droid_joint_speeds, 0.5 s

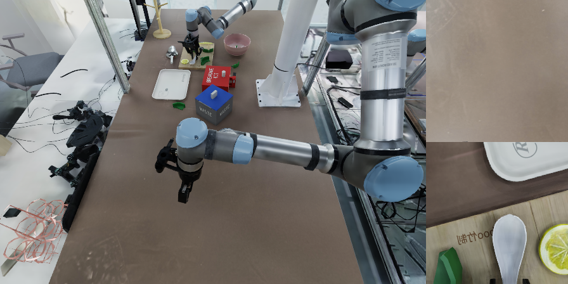R joints 48 -63 84 -78 121 -21, 558 -328 42, 0 -1 -100, 95 -30 0, 32. L joints -92 -84 -104 -90 -133 7, 475 804 275, 11 5 -99, -21 -97 -7, 87. Camera 377 1125 1005, 2 -58 -81, -100 -3 0

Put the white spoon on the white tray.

[-0.01, 0.00, -0.02, 0.02, 0.00, 0.01, 0.63, 0.00, 0.00, 0.00, 0.00, 0.00, 0.00, 0.01]
